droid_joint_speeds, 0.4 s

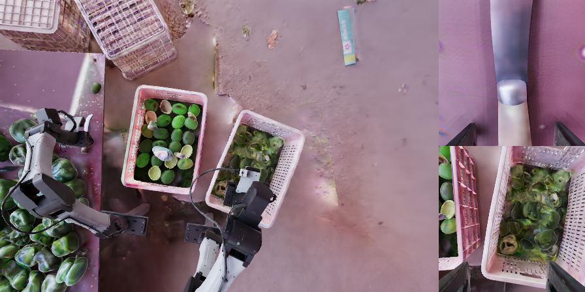R joints -18 77 93 -82 -7 -14, 270 -260 642, 42 -1 -91, -5 -100 -1, 58. L joints 35 125 93 -60 0 25, 334 422 374, -3 -1 -100, 16 -99 0, 57. Camera 327 -151 1360, 8 -3 -100, 15 -99 4

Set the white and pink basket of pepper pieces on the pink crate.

[-0.21, -0.05, -0.26, 0.23, -0.09, -0.16, 0.42, -0.14, -0.24, -0.06, -0.17, 0.01, -0.15, 0.42]
